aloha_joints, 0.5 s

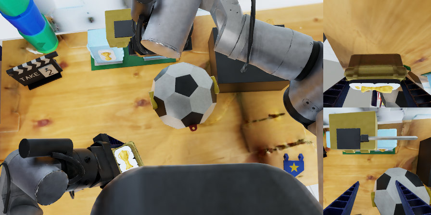R joints -86 -31 61 -82 -68 83 -26, 462 3 220, 30 12 -94, 10 -99 -10, 77. L joints 12 19 -8 -137 46 92 -48, 203 86 104, 11 -51 -85, 92 38 -10, 90. Camera 139 2 888, 26 -1 -97, -4 -100 0
[0.214, 0.330, -0.143, -2.397, 0.802, 1.610, -0.834, 0.87, -1.496, -0.549, 1.063, -1.438, -1.189, 1.445, -0.457, 0.74]

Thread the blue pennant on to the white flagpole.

[-0.236, 0.337, 0.011, -2.229, 0.884, 1.757, -1.336, 0.48, -1.271, -0.865, 0.882, -1.556, -1.511, 1.593, -0.715, 0.75]
